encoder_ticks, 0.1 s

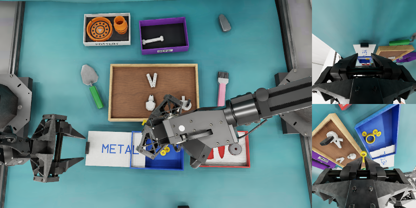R joints 12 23 4 -13 54 -131, -66 5 76, 14 19 -97, -87 49 -2, 5. L joints -36 -17 58 34 28 120, -123 202 86, -4 -50 -87, 100 -6 -1, 47. Camera -128 -3 673, 20 0 -98, -2 -100 0
2180,2310,2096,1903,2662,552,5,1634,1857,2703,2440,2362,3409,47

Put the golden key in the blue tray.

2223,2279,2149,1906,2627,509,0,1634,1857,2703,2440,2362,3409,47
